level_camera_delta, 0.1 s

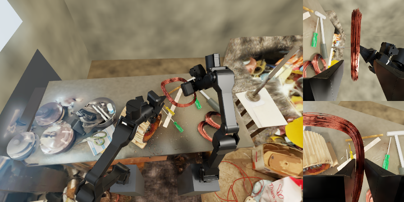R 184 656 505, -36 81 46, 87 11 49, 11. L 38 636 404, 74 17 66, 13 -99 10, 48. Camera 990, -2 84 54, 100 3 0

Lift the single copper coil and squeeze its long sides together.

R500500500500500500489 L524509517499499496499
